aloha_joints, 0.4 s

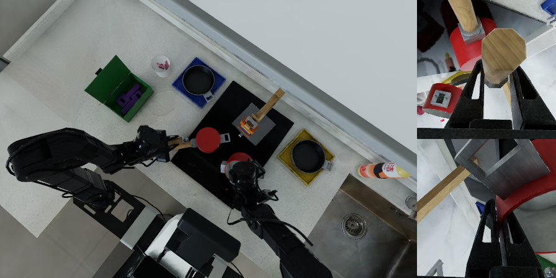R joints 53 107 -65 -5 -34 137, 348 -34 140, 61 18 -77, -78 27 -56, 4. L joints -26 84 -10 -45 6 -142, 275 213 106, 63 -29 -72, 71 60 37, 21. Camera 235 47 900, 14 9 -99, 56 -83 0
[-0.457, 1.475, -0.171, -0.793, 0.111, -2.479, 0.20, 0.925, 1.871, -1.134, -0.087, -0.595, 2.389, 0.04]

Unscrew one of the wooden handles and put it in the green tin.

[-0.171, 1.410, -0.193, -0.676, -0.059, -2.523, 0.00, 1.004, 1.946, -1.259, -0.023, -0.751, 2.266, 0.00]
